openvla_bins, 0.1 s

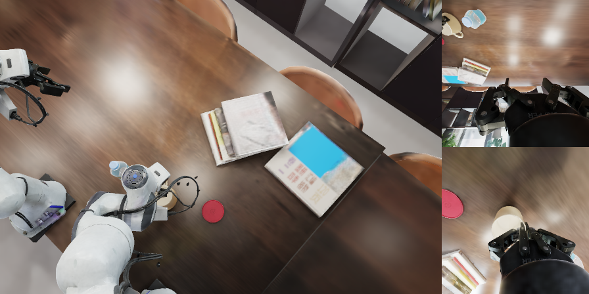R -258 184 1124, -8 31 95, -100 -1 -8, 5. L -492 -202 913, 30 -6 95, -76 -62 20, 88. Camera 1198, 0 -31 -95

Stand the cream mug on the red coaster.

130 126 119 128 128 129 1 128 128 128 128 128 128 255
